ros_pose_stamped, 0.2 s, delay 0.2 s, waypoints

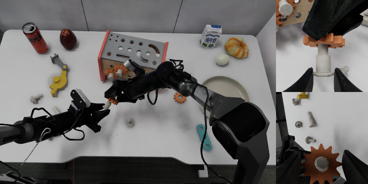R 302 69 138, -8 78 -62, 3 -62 -78, 51. L 262 102 113, 48 -72 -50, -72 -65 23, 24. Camera -2 -5 851, 41 -1 -91, 3 -100 3
right_pose: {position: {x: 0.3022, y: 0.0686, z: 0.1382}, orientation: {x: -0.899, y: -0.033, z: 0.030, w: 0.435}}
right_gripper: {position: 0.0510}
left_pose: {position: {x: 0.2620, y: 0.1016, z: 0.1127}, orientation: {x: 0.812, y: -0.299, z: 0.406, w: 0.294}}
left_gripper: {position: 0.0242}

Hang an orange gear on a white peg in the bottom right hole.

right_pose: {position: {x: 0.3002, y: 0.0706, z: 0.1342}, orientation: {x: -0.900, y: -0.029, z: 0.025, w: 0.434}}
right_gripper: {position: 0.0094}
left_pose: {position: {x: 0.2629, y: 0.1021, z: 0.1130}, orientation: {x: 0.811, y: -0.302, z: 0.404, w: 0.297}}
left_gripper: {position: 0.0000}
